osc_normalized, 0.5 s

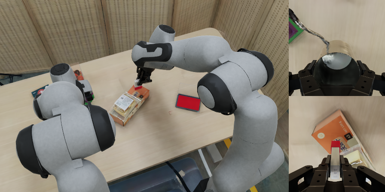R 569 -51 149, -1 37 -93, -100 -5 -1, 14. L 501 264 119, -2 0 -100, -99 -13 2, 63. Camera -148 153 1219, 50 -16 -85, -31 -95 0

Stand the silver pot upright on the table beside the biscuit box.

[-0.002, -0.006, -0.161, 0.004, 0.003, -0.004, 0.99, 0.000, 0.000, -0.164, 0.000, 0.000, 0.000, 0.47]
